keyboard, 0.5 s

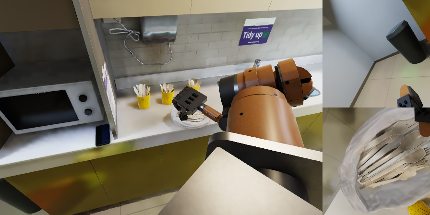R 116 617 754, -3 97 25, 10 25 -96, 38, tips -96 -77 146, -95 -114 149, -72 -132 148, -37 -90 43, -19 -109 35. L -735 930 -42, -83 41 39, 46 8 89, 151, tips -95 46 167, -183 208 116, -160 232 111, -37 91 43, -19 109 34. Base. Head -45 38. Camera 686, -1 61 79, 100 1 0

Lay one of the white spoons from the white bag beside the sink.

R> d7 f10 s1 k1 x1
